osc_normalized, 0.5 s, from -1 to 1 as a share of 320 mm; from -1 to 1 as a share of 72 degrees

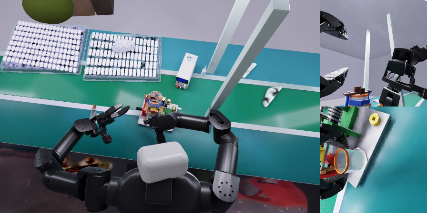R 426 73 69, 33 20 -92, -34 94 8, 63. L 427 207 317, 45 -80 39, 23 -32 -92, 75. Camera 49 -5 1389, 34 2 -94, 5 -100 0

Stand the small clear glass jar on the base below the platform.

[0.021, -0.004, 0.000, 0.000, 0.000, 0.000, 0.53, 0.000, 0.000, 0.000, 0.000, 0.000, 0.000, -0.64]
